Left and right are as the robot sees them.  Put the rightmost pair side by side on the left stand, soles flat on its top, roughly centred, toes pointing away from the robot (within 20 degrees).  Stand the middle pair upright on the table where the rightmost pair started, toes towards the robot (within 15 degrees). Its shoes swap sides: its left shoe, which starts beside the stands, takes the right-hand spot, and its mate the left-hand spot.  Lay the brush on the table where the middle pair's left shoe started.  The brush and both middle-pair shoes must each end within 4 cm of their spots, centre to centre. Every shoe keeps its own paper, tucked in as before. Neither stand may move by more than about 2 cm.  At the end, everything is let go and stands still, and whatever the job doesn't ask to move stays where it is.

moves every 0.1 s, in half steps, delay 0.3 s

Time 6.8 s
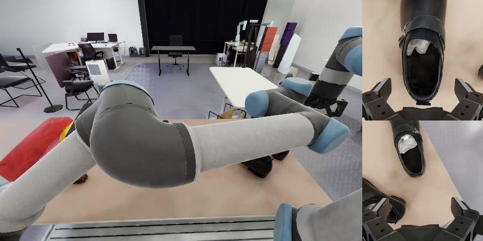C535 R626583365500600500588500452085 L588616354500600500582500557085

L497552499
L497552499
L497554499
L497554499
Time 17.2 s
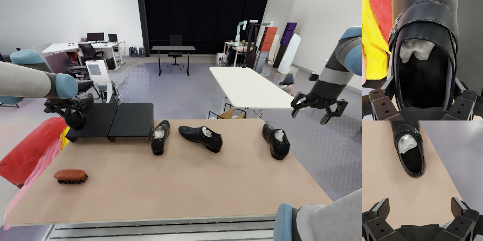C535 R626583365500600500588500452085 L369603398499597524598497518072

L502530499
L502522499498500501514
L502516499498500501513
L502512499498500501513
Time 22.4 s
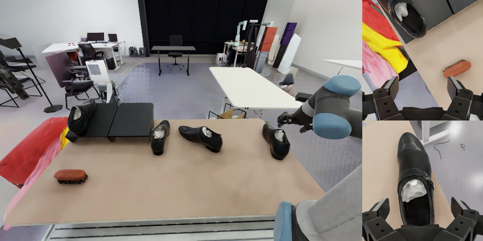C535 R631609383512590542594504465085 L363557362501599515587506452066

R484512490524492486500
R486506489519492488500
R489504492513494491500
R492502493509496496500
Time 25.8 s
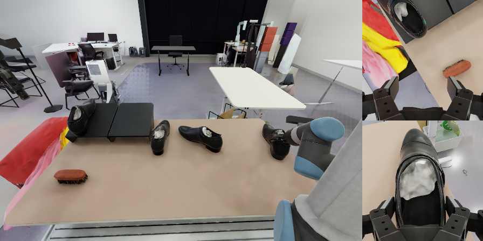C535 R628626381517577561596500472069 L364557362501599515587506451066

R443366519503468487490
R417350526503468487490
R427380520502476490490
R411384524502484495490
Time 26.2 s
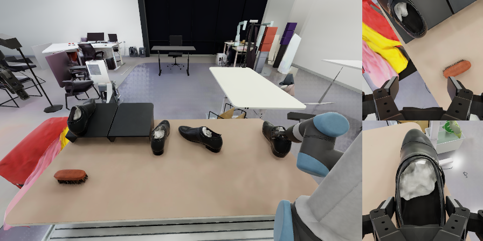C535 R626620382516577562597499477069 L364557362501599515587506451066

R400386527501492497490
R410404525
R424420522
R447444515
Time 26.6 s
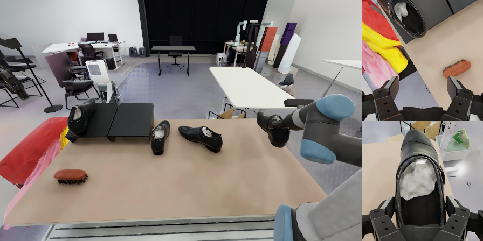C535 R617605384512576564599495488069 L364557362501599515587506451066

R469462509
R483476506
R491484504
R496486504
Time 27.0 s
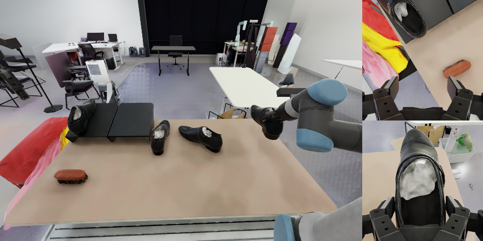C535 R608596387511576564599495489069 L364557362501599515587506451066

R497488504
R499490503
R501492502
R500496500
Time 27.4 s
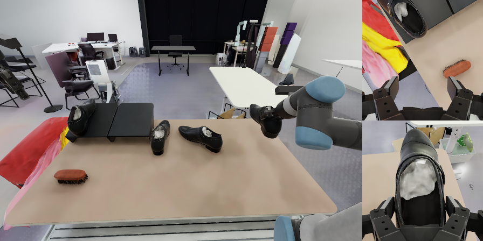C535 R606595387511576564599495489069 L364557362501599515587506451066

hold
hold
hold
hold
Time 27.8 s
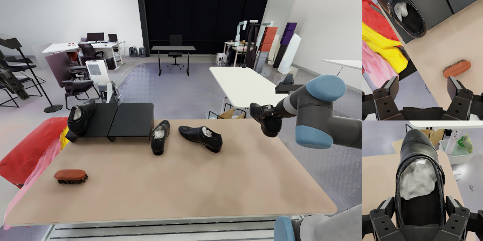C535 R606594388511576564599495489069 L364557362501599515587506451066

R500502504
R495498516
R486490536499498498490
R474482560
R459474585499496498490
R441468612499494498490
R419464634499494498490
R394460655499492498490
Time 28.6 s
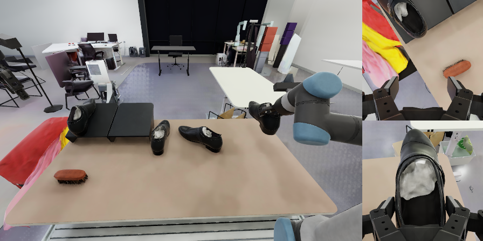C535 R605592391512576564599494489069 L364557362501599515587506451066

R364460672499492498490
R331460682499492498490
R361472642499494498490
R334476642501492497490
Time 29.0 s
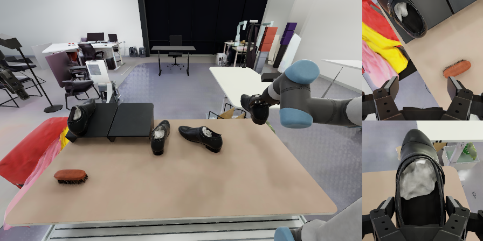C535 R596587406511575565599493492069 L364557362501599515587506451066

R303480642502492499490
R255484650504490498490
R295490617504492498490
R261496612504492498490
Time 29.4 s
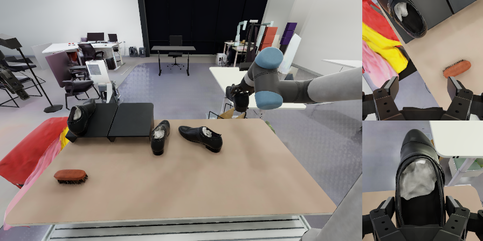C535 R578582425509575565600493495069 L364557362501599515587506451066

R227502597505492497490
R277504572504494498490
R234510562506492499490
R300512538504494500490
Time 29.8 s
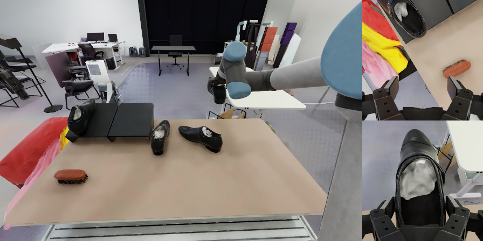C535 R555580440507574567600492498069 L364557362501599515587506451066

R255516527506492499490
R211524511507490501490
R258522503506492499490
R219530483507492501490
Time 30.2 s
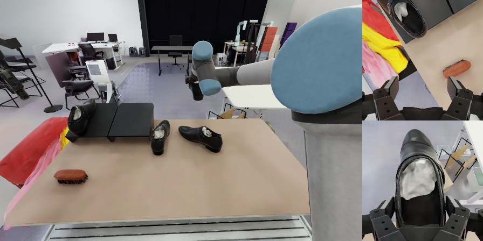C535 R522580449505572569600492501069 L364557362501599515587506451066

R292526480504494500490
R253532457507492501490
R222538430510492502490
R273534438508492503490
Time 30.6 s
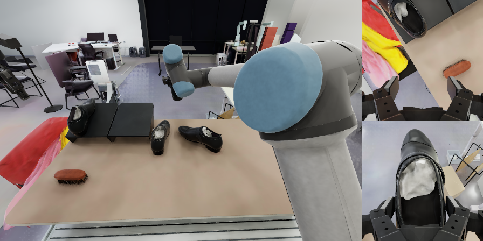C535 R492582450503570571600492504069 L364557362501599515587506451066

R248540410508492503490
R238546386509492505490
R294540403508494503490
R282544380508492503490
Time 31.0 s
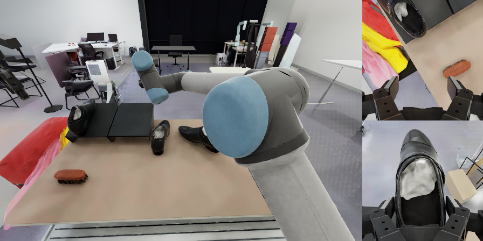C535 R462584444500567574599493507069 L364557362501599515587506451066

R285548363509492505490
R331540389506494504490
R332542376506492504490
R340544370506492504490
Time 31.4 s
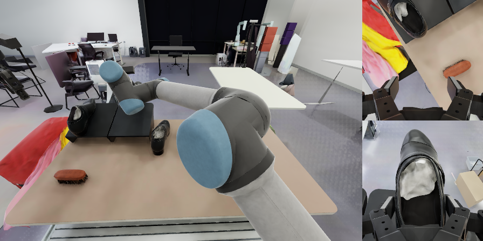C535 R434588432496565576599494510069 L364557362501599515587506451066

R348544363508492503490
R360542366508494503490
R386538382506494504490
R418530411504496503490
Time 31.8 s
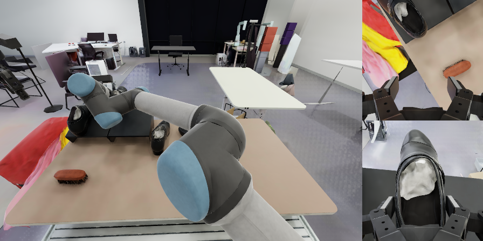C535 R413592417493562578599496513069 L364557362501599515587506451066

R447524442
R470518466
R485516483
R494514492
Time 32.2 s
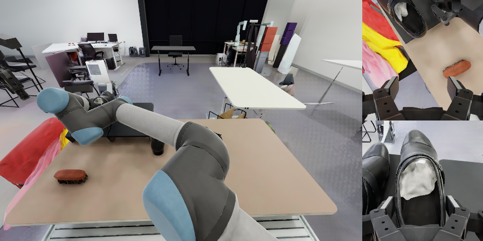C535 R399595403489560580599497515069 L364557362501599515587506451066

R496512497
R499512498
R500510500
R500508500
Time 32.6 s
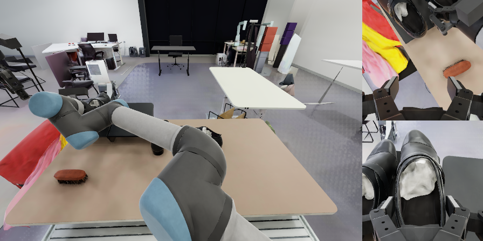C535 R396596400489559580599497516069 L364557362501599515587506451066

R500504500
hold
hold
hold
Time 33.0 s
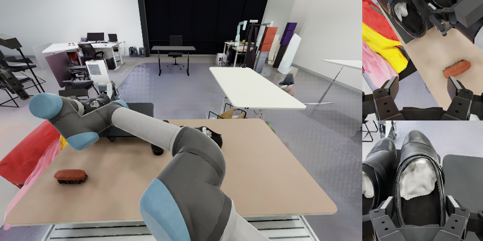C535 R396597400489560580599497516069 L364557362501599515587506451066

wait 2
R500510500
R500522500
R500534500
R500544500
R500550500
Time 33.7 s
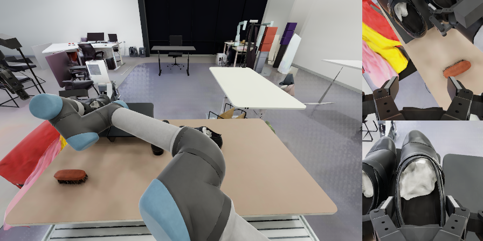C535 R396598400489560580599497516069 L364557362501599515587506451066

R500540500
R500534500
R500528500
R500520500500500500516
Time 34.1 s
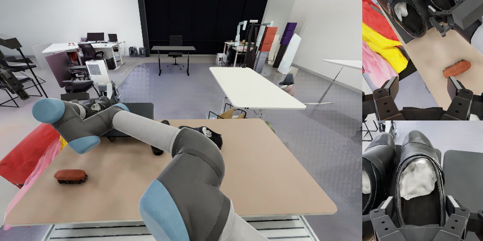C535 R396602400489559580599497516069 L364557362501599515587506451066

R500516500500500500516
R500512500500500500516
R500508500500500500516
R504496485500500500513
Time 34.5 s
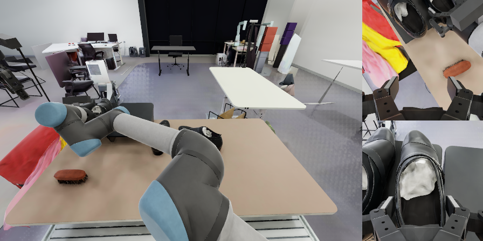C535 R396605400489559580599497516069 L364557362501599515587506451066

R506484468
R509462442
R510440421
R518418420
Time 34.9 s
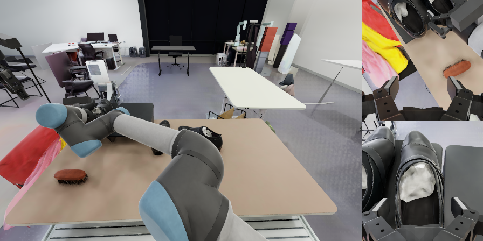C535 R396606399489559580599497516085 L364557362501599515587506451066

R523406424
R542398450487502497500
R559394475472502494500
R561410492468502494500
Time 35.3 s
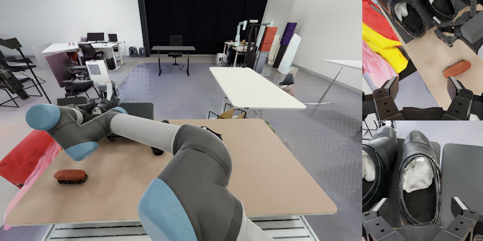C535 R397601392489560580599497516085 L364557362501599515587506451066

R556426501471502494500
R542448504479502497500
R529464504486502498500
R517476503493502499500
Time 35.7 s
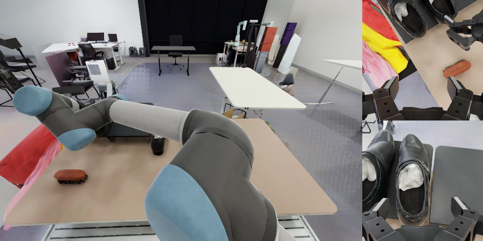C535 R402590387491566575599496515085 L364557362501599515587506451066

R510482502
R505484502
R504484503
R503484501
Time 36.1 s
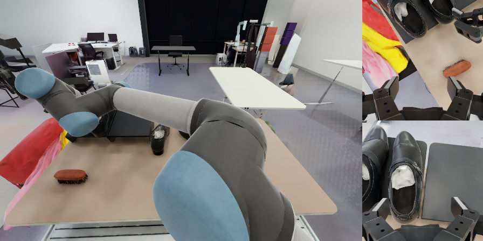C535 R406587387493571570599496515085 L364557362501599515587506451066

R501488502
R501492502
hold
hold
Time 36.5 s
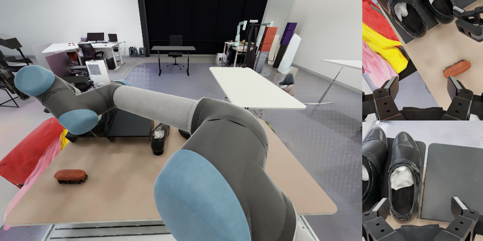C535 R407586388493572569599496515085 L364557362501599515587506451066

hold
hold
hold
hold
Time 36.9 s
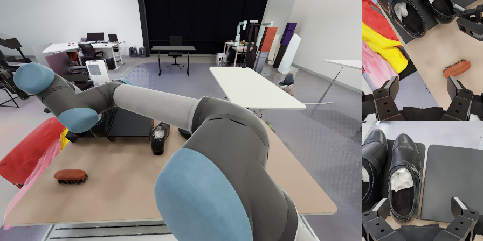C535 R407585388493572569599496515085 L364557362501599515587506451066

hold
R499504498
R499504498
R499504498
R499504498
R499504498
R499504498
R500504500
R500504500
R500504500
R514514506495500498500
R552538524482502495500
R607570541464504491500
R675598552444508490500
R739620545423514489500
R705596531436512492500
R734598505425518497500
R749594475420522501500
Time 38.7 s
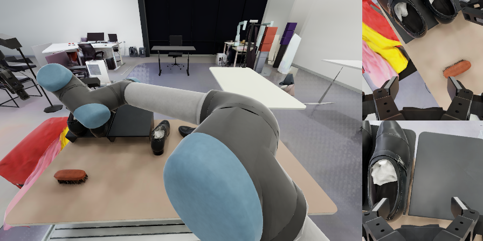C535 R417593392496580560599494514085 L364557362501599515587506451066

R698568471436520502500
R703564451434522506500
R682550439441522507500
R650536442451520509500
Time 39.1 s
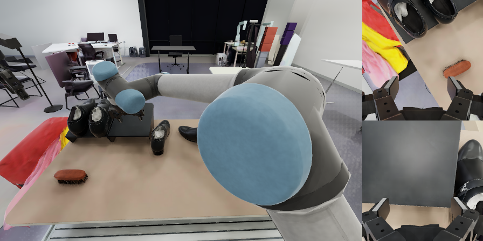C535 R445607394502595532599495509085 L364557362501599515587506451066

R608520456465516506500
R566508472479510506500
R535498485488506504500
R517494494495504503500
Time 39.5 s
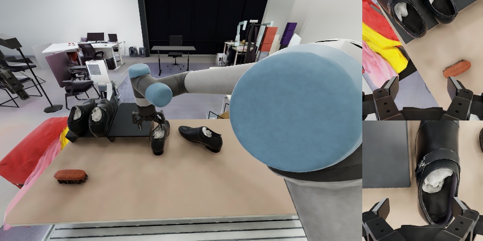C535 R467615387502600507600498501085 L364557362501599515587506451066

R508492498
R504492500
R503492501
R501492502
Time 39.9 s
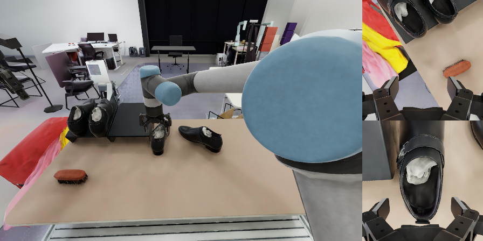C535 R473616385501600500600499498085 L364557362501599515587506451066

R501494502
hold
hold
hold
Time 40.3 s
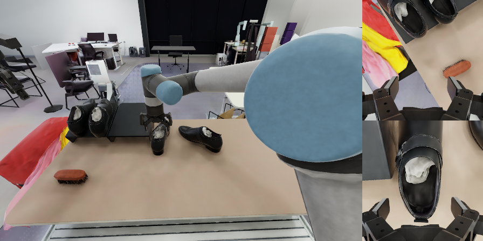C535 R473615385500600500600500497085 L364557362501599515587506451066

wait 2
R499514503
R498526505
R498526505
R497536504
R499544503
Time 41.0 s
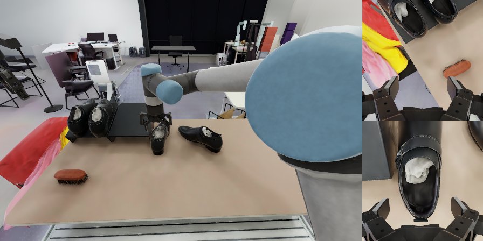C535 R473615385500600500600500497085 L364557362501599515587506451066

R500550500
R500556500
R502560499
R502560499
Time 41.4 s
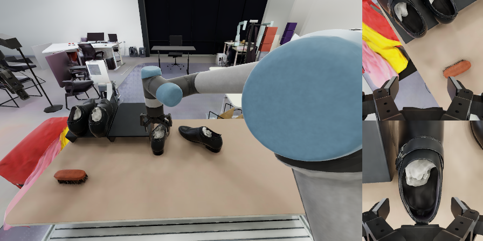C535 R473618385500600500600500497085 L364557362501599515587506451066

R502562499
R502562499
R502550499
R502546499
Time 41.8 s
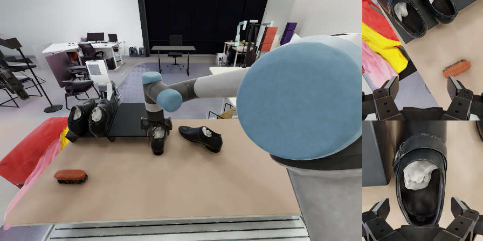C535 R473623385500600500600500497085 L364557362501599515587506451066

R502540499
R502530499499498498460
R502520499499498498460
R502510499499498498460
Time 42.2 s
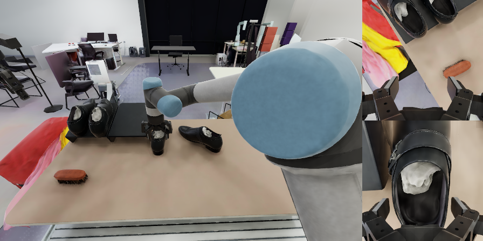C535 R473628386500600500600500497085 L364557362501599515587506451066

R501504497
R501498497499500498460
R501494497499500498460
R501486497500500500460
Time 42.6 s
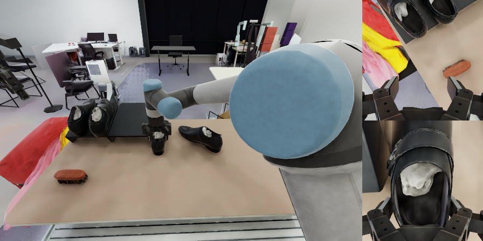C535 R473630386500600500600500498073 L364557362501599515587506451066

R501478497
R506436513500514500490
R513398527500530500490
R527370556500544500490
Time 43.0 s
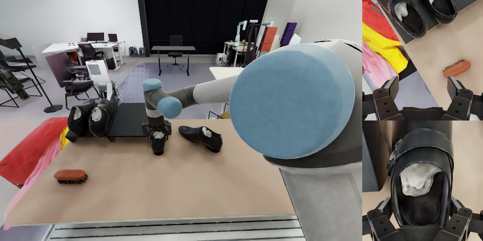C535 R473630385500600500600500498074 L364557362501599515587506451066

R539354579500554500490
R550354600501558502490
R541388582501546502490
R547390591501546502490
